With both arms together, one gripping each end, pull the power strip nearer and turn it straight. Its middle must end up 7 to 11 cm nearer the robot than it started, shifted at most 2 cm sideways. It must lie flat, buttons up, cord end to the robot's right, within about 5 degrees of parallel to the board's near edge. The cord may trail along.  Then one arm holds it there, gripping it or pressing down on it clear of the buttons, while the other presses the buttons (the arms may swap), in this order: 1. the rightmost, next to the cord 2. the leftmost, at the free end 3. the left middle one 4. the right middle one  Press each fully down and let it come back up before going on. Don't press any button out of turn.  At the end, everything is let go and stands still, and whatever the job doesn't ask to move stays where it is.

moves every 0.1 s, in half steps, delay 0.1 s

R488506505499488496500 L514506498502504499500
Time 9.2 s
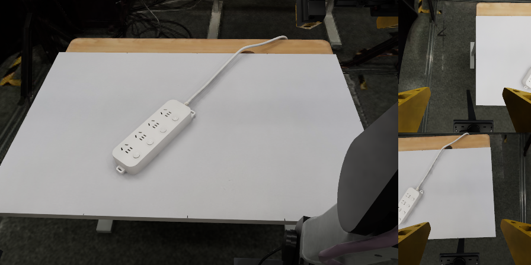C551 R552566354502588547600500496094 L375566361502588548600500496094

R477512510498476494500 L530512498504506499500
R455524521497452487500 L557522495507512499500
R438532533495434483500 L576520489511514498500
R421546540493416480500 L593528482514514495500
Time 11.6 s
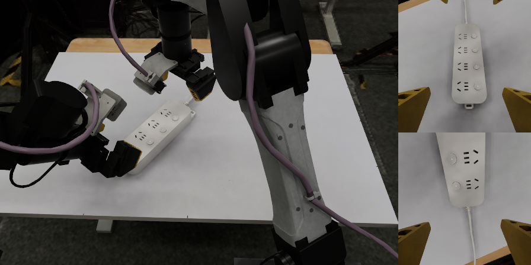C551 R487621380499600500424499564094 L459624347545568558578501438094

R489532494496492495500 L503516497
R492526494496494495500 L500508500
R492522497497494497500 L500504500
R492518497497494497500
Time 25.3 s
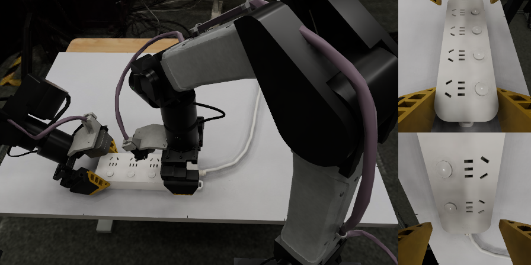C551 R492633337500600500507500600091 L454639339573568496494501400067

R554452588526568533500 L478534482488500511490
R578470604529578530500 L478534482488500511490
R594478601530584525500 L478534482488500511490
R601474606537594524500 L478534482488500511490
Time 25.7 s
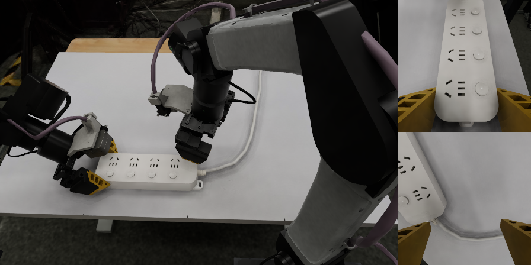C551 R504627356488597521546487588093 L454639339573568496494501400067

R608468605544604523500 L478534482489500509490
R613486589546616516500 L478534482489500509490
R616504577543624510500 L477534480488500511490
R611506568541620504500 L477534480488500511490
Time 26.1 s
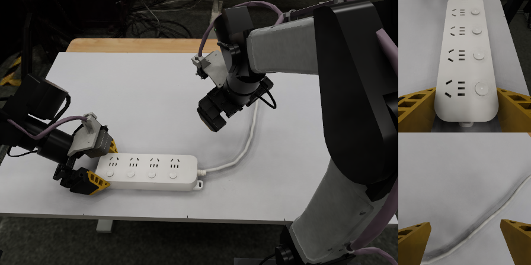C551 R518626373498587550584475548093 L454639339573568496494501400067

R608502571541618501500 L477534480488500511490
R593510560534598496500 L478534482488500511490
R582512553530582492500 L478534482488500511490
R573504556527566492500 L478534482488500511490
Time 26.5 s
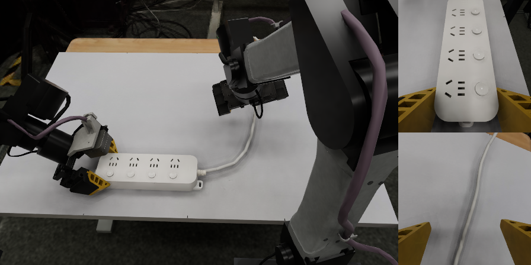C551 R529631382522579557595470505093 L454639339573568496494501400067

R567490564529556493500 L478534482488500511490
R557484562526540496500 L478534482489500509490
R549486556521528497500 L478534482489500509490
R537490542516520500500 L477534480488500511490
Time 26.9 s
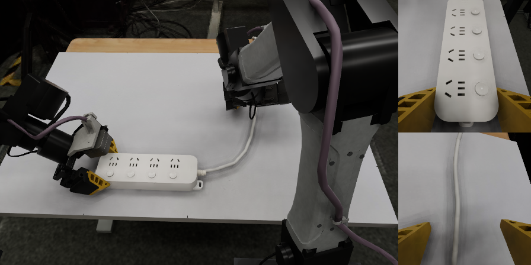C551 R536636388539574556592466481093 L454639339573568496494501400067

R529490536514514501500 L477534480488500511490
R521482530513510502500 L477534480488500511490
R517482522510508502500 L478534482488500511490
R514482519508508501500 L478534482488500511490
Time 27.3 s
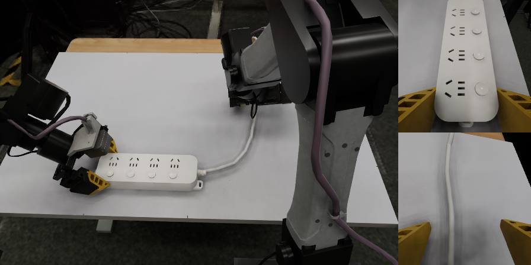C551 R539637391541572556591466477093 L454639339573568496494501400067

R513482518508508501500 L478534482488500511490
R513482518508508501500 L478534482488500511490
R513482518507508502500 L478534482489500509490
R513482518507508502500 L478532482489500509490
R513482518507508502500 L477534480488500511490
R515482517507508502500 L477534480488500511490
R513482515507508502500 L477534480488500511490
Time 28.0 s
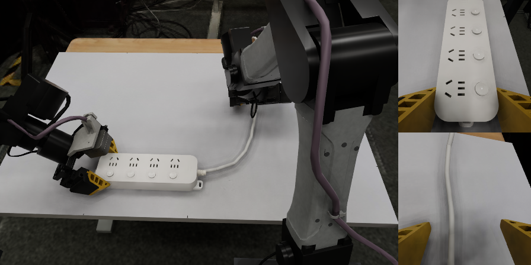C551 R539637391541572556591466477093 L454639339573568496494501400067

R513482515507508502500 L478534482488500511490
R513482515507508502500 L478534482488500511490
R513482515507508502500 L478534482488500511490
R513482515507508502500 L478534482489500509490
R512482514508506501500 L478534482489500509490
R508486512506504500500 L477534480488500511490
R504490507 L477534480488500511490
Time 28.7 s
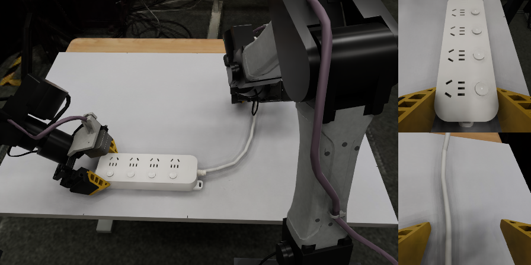C551 R540637393542571556591467474093 L454639339573568496494501400067

R502490506 L477534480488500511490
R502492506 L477534480488500511490
R502492506 L478534482488500511490
R502492506 L478534482488500511490
R502492506 L478534482488500511490
R503492503 L478534482489500509490
R503494503 L478534482489500509490
R501494502 L477534480488500511490
R501494502 L477534480488500511490
R515496492 L477534480488500511490
R528496481503502500500 L477534480488500511490
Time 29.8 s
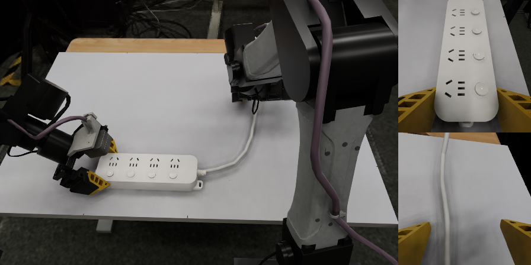C551 R541636393542571557591467473093 L454639339573568496494501400067

R542498479501504502500 L478534482488500511490
R546502473 L478534482488500511490
R548496487500502500500 L478534482488500511490
R549492495500502497500 L478532482489500509490
